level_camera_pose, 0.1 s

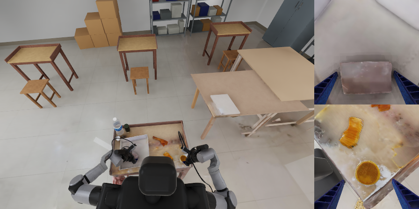R 229 1197 372, -40 88 26, 54 0 84, 87. L -232 1278 418, 37 85 38, 71 0 -70, 103. Camera 1303, -1 78 62, 100 1 0
R557799343460588526554500584087 L442820355537585538571500430103

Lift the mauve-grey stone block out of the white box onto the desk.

R558800343460588525554500584086 L442820354
